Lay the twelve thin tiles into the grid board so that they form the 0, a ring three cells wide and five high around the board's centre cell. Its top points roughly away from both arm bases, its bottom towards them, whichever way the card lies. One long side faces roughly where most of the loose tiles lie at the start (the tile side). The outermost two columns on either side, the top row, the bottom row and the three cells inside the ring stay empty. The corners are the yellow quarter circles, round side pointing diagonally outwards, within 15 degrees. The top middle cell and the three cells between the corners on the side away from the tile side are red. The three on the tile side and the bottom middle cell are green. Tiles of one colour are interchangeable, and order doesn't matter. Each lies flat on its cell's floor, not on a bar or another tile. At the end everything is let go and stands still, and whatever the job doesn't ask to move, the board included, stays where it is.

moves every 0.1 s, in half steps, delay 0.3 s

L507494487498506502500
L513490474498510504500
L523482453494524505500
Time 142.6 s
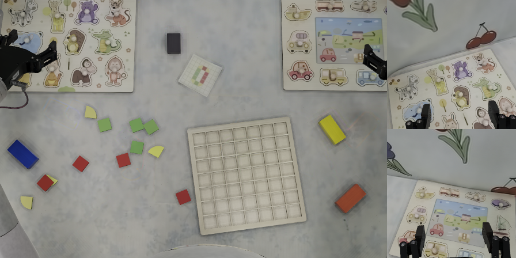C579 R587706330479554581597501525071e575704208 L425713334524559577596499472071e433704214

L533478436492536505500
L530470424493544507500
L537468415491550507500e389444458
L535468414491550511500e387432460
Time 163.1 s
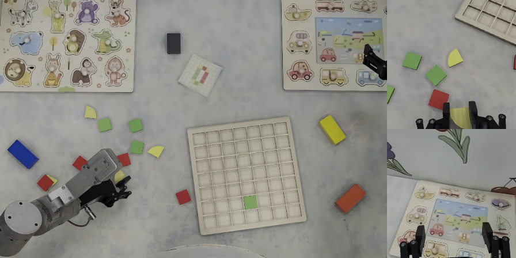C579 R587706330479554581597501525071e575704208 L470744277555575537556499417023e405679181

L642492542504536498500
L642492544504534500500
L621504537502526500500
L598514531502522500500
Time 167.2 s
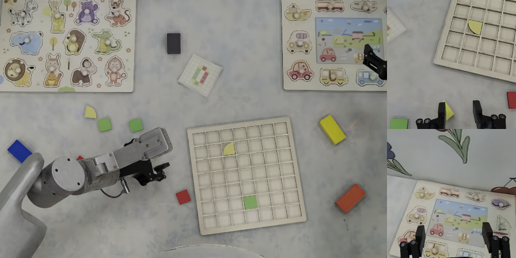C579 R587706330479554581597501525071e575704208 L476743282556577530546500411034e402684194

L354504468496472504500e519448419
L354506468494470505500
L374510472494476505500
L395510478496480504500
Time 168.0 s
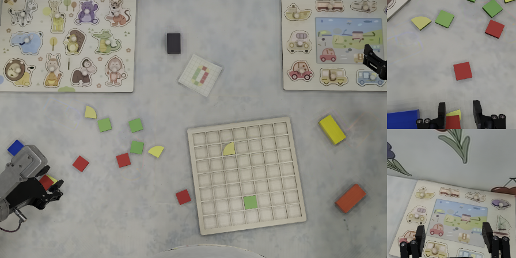C579 R587706330479554581597501525071e575704208 L425745272539582543574501432034e403666170

L500508502
hold
hold
hold
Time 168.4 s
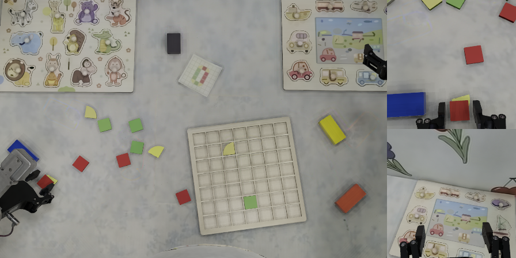C579 R587706330479554581597501525071e575704208 L422749271537582543575500434034e404667169

hold
L500508500
L502518498
L502518498
L502516500
L500510502
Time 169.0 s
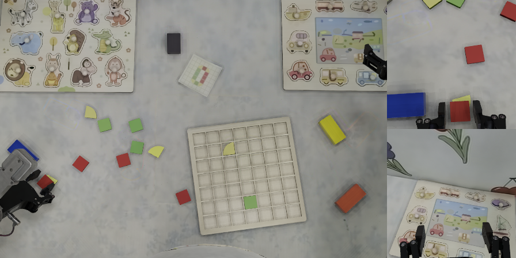C579 R587706330479554581597501525071e575704208 L422750272537582543575500434034e404667169

L500506500
hold
hold
L500500500500500500486
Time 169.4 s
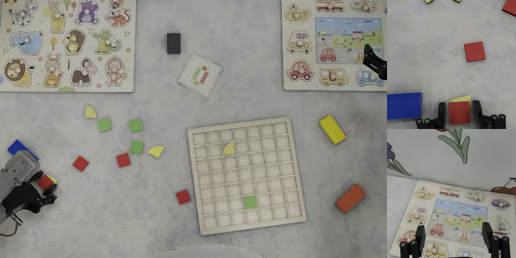C579 R587706330479554581597501525071e575704208 L423753271537582543575500434034e404668170

L500500500500500500486
L500500500500500500490
hold
hold
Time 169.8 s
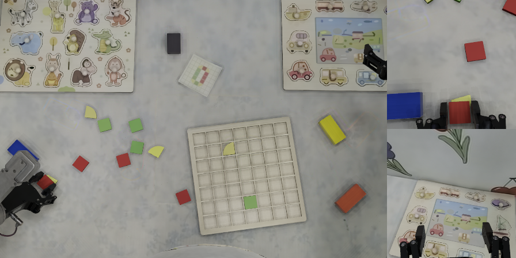C579 R587706330479554581597501525071e575704208 L423753271537582543575500434023e404668170

hold
L500494500500500500507
L500488500
L500490500
L502496500
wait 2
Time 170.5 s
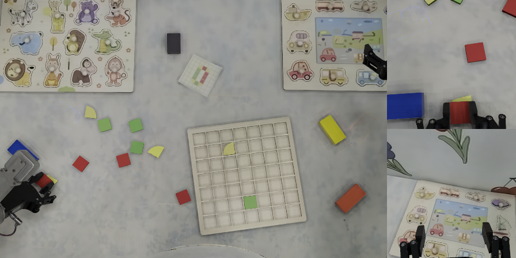C579 R587706330479554581597501525071e575704208 L422752272537582543575501434023e404668170

L508480499500502498500
L514460500500504498500
L551458506500512500500
L587464508500518500500
L622480514500524500500
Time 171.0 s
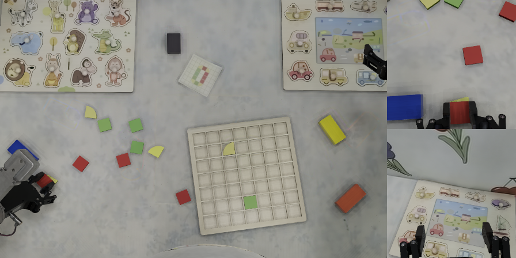C579 R587706330479554581597501525071e575704208 L424749272538582543575500434023e404667170

L639492517502526500500
L647494520502526498500e493554559
L647496518502526498500e500566572
L649492521502526498500
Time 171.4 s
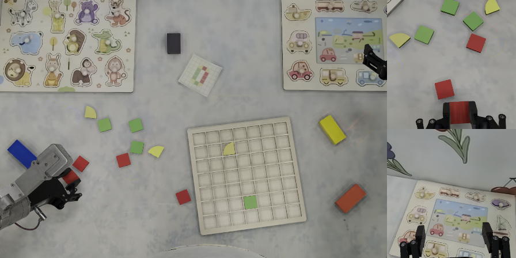C579 R587706330479554581597501525071e575704208 L446744274544582536564500423023e401671176

L647494522502526500500
L648492524504526498500
L647494522502526498500
L647494520502526498500
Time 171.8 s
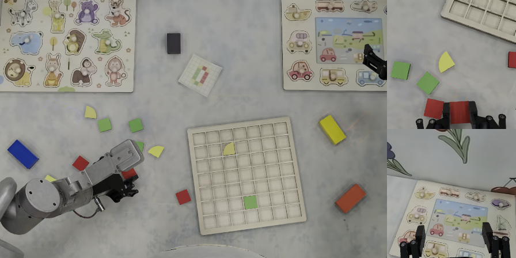C579 R587706330479554581597501525071e575704208 L471744276549583529552499414023e402681189

L647492522502526498500
L647494520502526498500
L647494522502526500500
L625506516502522500500e593526576
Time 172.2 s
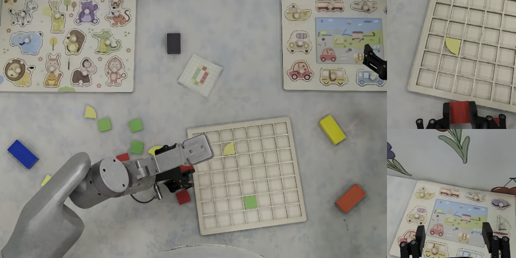C579 R587706330479554581597501525071e575704208 L504744280554582519534499406023e414696212

L602514517502520500500e584518553
L565528507498514500500
L539532506500510500500
L514530502
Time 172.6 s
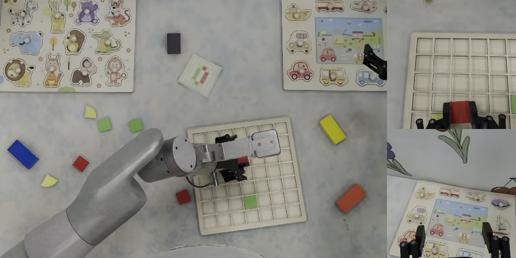C579 R587706330479554581597501525071e575704208 L529746283556582510518500402023e429702228

L506520501
L502510500
hold
hold
